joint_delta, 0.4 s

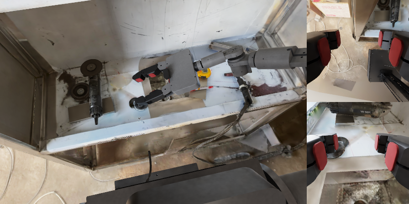R joints -14 65 144 62 13 39 -125, 526 22 32, 9 86 -49, 100 -8 4, 106. L joints -73 34 4 -82 58 -132 139, 263 491 342, 33 -5 -94, -1 -100 5, 106. Camera 70 44 840, 42 -9 -90, -21 -98 0

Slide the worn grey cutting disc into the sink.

R499474503505499501487499
